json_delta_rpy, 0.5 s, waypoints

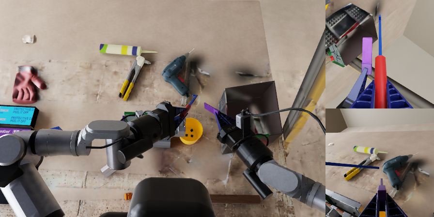R 439 -193 290, 84 48 -25, 45 -87 -19, 10. L 420 -71 348, 59 -63 -50, 69 7 72, 16. Camera 55 -18 1173, 41 2 -91, 2 -100 -1

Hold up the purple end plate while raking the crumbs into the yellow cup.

{"right": {"position": {"x": 9.0, "y": 21.0, "z": 2.2}, "rotation": {"roll": 3.2, "pitch": 12.2, "yaw": -2.0}, "grip": 0.00}, "left": {"position": {"x": -33.6, "y": 45.0, "z": -26.5}, "rotation": {"roll": 1.9, "pitch": -31.8, "yaw": -6.3}, "grip": 0.00}}
